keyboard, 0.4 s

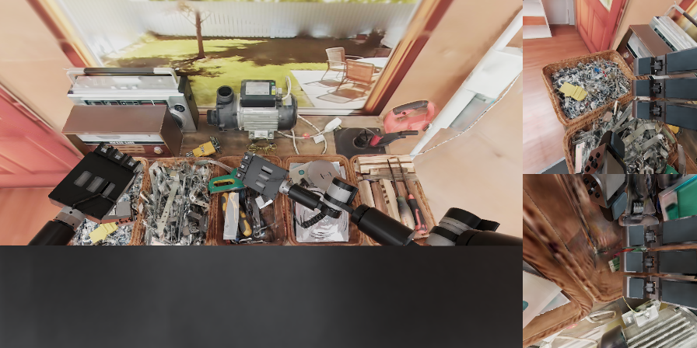R 1 837 396, 28 88 38, 41 25 -88, 17, tips -109 -68 129, -92 -89 120, -68 -108 122, -47 -128 116. L -349 609 238, -38 92 -5, -34 -9 94, 41, tips -112 65 131, -107 111 131, -84 131 131, -61 150 124. Base. Head 0 63. Camera 864, 1 89 45, 100 -1 0

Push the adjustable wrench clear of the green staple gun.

R> a5 r8 x1 thumb 1 1 1 L> x1
